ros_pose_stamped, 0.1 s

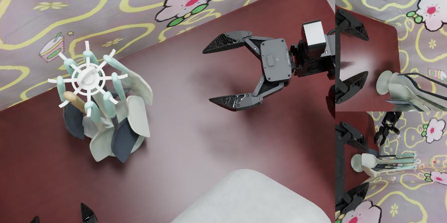R 363 -145 243, 30 93 -20, 95 -31 -2, 92. L 262 234 84, 79 -12 -60, -15 -99 -1, 92. Camera 175 15 1017, 19 -9 -98, -42 -91 0
right_pose: {position: {x: 0.3630, y: -0.1448, z: 0.2434}, orientation: {x: -0.630, y: -0.450, z: -0.509, w: 0.376}}
right_gripper: {position: 0.0924}
left_pose: {position: {x: 0.2620, y: 0.2340, z: 0.0843}, orientation: {x: 0.891, y: -0.069, z: 0.449, w: 0.030}}
left_gripper: {position: 0.0924}

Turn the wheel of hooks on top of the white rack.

right_pose: {position: {x: 0.3670, y: -0.1358, z: 0.2441}, orientation: {x: -0.611, y: -0.463, z: -0.505, w: 0.396}}
